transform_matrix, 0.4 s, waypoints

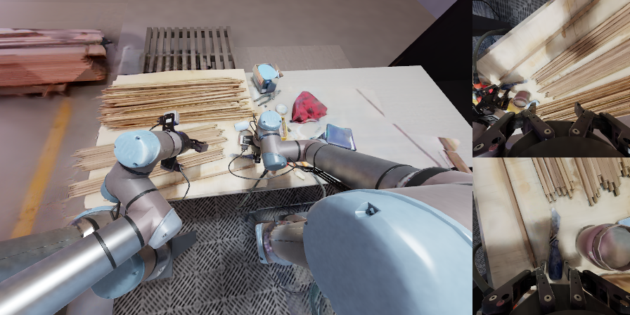R 381 -187 20, -1 0 -100, 98 -20 -1, 44. L 407 88 196, 50 -26 -82, 47 88 1, 87. Camera 92 -5 751, 37 -11 -92, -13 -99 6
right matrix: 0.198 0.980 -0.006 0.381 0.980 -0.198 -0.003 -0.187 -0.004 -0.005 -1.000 0.020; gripper: 0.044
left matrix: -0.724 0.471 0.504 0.407 0.391 0.882 -0.263 0.088 -0.569 0.006 -0.823 0.196; gripper: 0.087

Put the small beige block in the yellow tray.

right matrix: 0.220 0.976 -0.005 0.373 0.976 -0.220 -0.003 -0.203 -0.004 -0.004 -1.000 0.108
left matrix: -0.723 0.472 0.505 0.407 0.391 0.882 -0.265 0.088 -0.570 0.006 -0.822 0.196; gripper: 0.088
